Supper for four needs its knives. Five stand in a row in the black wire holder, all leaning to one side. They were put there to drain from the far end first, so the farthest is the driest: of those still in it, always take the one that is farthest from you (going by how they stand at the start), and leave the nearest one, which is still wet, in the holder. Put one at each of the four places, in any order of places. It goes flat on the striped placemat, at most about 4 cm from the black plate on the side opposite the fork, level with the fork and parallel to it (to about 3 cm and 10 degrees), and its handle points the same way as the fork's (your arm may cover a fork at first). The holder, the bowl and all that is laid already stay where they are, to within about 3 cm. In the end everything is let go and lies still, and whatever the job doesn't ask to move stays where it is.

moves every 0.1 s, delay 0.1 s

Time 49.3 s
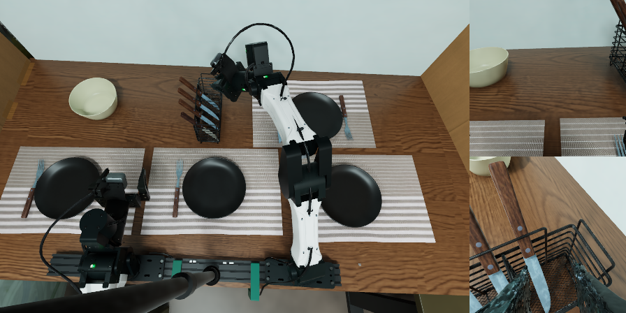C568 R484669383424551539541492591030 L425675311497518598600507502092

R473501489506485504500
R483504493503490502500
R489501497503494502500
R491497500503496502500
R491497500503496501500
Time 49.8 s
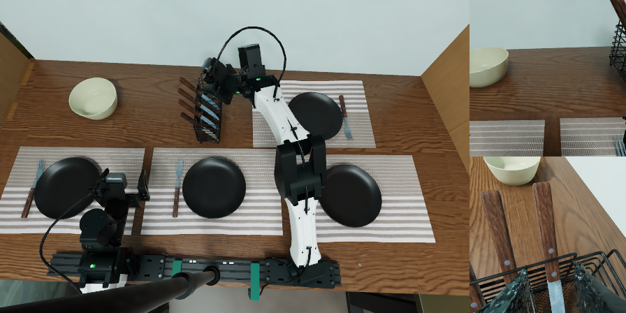C568 R477669380417546532530489595030 L425675311497518598600507502092

R492498500503496501500
R493499499502497501500
R495500499
R497500500
R499499501
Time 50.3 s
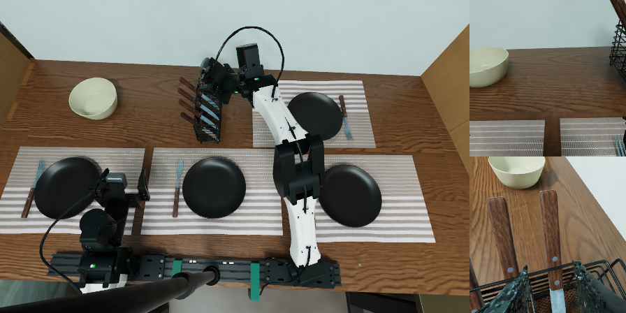C568 R476669379416545530527487595030 L425675311497518598600507502092

hold
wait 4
R495502503501500499500
R489505506502499499500
R482510509
R480515508
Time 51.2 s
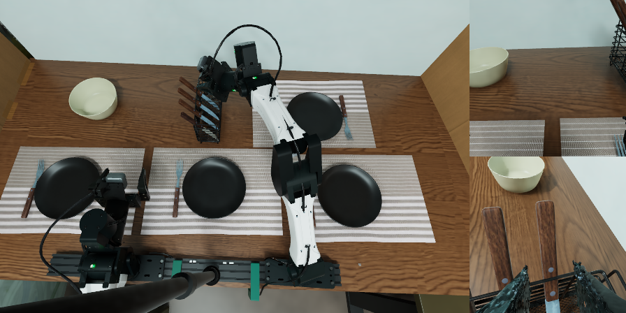C568 R473668381415543530526485595030 L425675311497518598600507502092

R485515507500500498500
R489513507499502497500
R492509508499503498500
R493508507499503498500
R494509505499503498500
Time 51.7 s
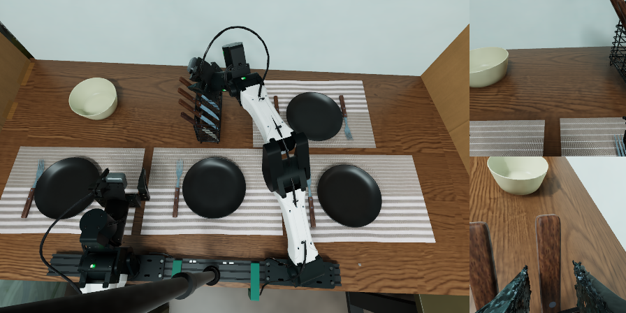C568 R466672383414543528523483596030 L425675311497518598600507502092

R496509504498503498500
R497509505498503498500
R497508506498503498500
R496509505498504498500
R497509504497504498500
